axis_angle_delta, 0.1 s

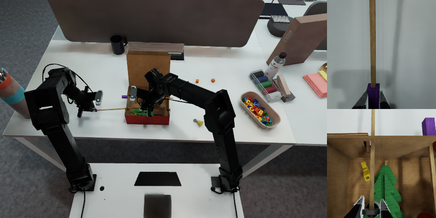R 333 85 82, 2 56 -83, 100 -1 1, 17. L 335 326 52, 1 -36 -93, -100 1 -1, 11. Camera -182 -1 871, 54 -2 -84, 0 -100 3

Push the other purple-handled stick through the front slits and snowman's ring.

right position: 0.1 0.5 0.0; rotation: 0.03 -0.11 -0.99 0.3; gripper: 1.1
left position: 0.0 0.0 0.0; gripper: 0.0
